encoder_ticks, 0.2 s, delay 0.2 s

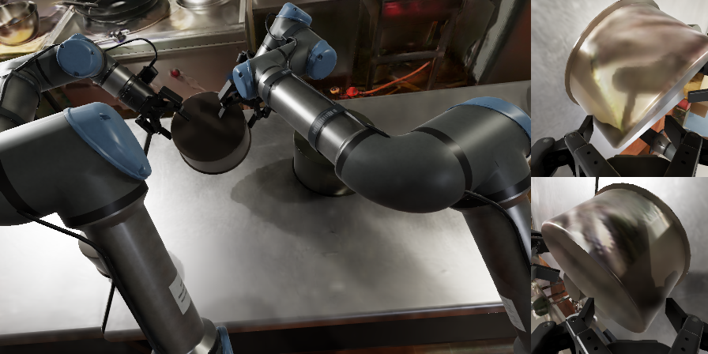R joints -56 -139 -46 -80 131 12, 661 189 209, -32 57 -76, 27 -71 -64, 88. L joints -62 -121 -68 -111 59 35, 635 334 214, -15 -66 -73, 6 -75 66, 88. Camera -18 -7 827, 61 12 -78, 7 -99 -10
1411,468,1521,1134,3534,2185,88,1339,666,1272,785,2720,2447,88

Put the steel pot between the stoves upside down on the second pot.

1400,465,1548,1077,3554,2172,88,1321,652,1310,737,2714,2433,88
